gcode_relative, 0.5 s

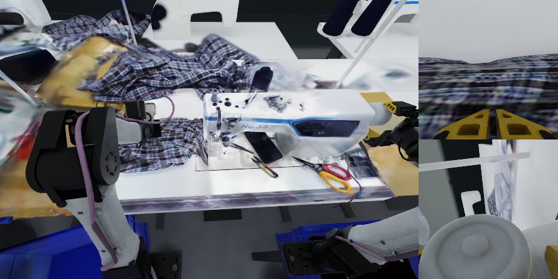R 378 -527 171, 97 10 -21, -21 5 -98, 94. L 492 280 20, 70 -1 -71, -2 -100 0, 5. Camera 20 83 596, 56 -5 -82, -6 -100 3

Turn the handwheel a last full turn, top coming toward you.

T1 G91 G1 X-10.5 Y-3.4 Z20.8 A-0.8 B20.5 C-0.3 S94.4
T2 G91 G1 X0.0 Y0.0 Z0.0 A0.0 B0.0 C0.0 S4.7
